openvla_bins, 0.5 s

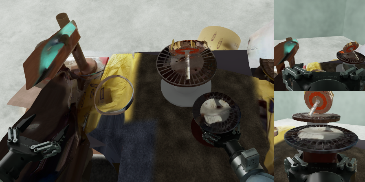R 271 95 891, -23 -61 75, 95 -31 5, 88. L -223 74 652, 38 -62 68, 92 23 -30, 104. Camera 925, -14 -54 -83

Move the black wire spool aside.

175 101 139 130 137 142 116 128 128 128 128 128 128 255
